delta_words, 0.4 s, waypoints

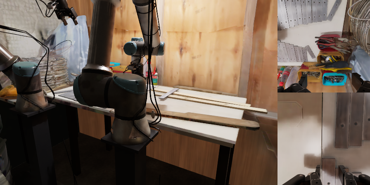R -10 346 1221, -1 100 0, -86 0 51, 39. L -429 -54 1330, 25 87 43, -88 1 48, 88. Camera 385, 0 29 96, 100 0 0

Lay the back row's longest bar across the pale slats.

R left 5 down 18 near 9 tipaway 0 close 1
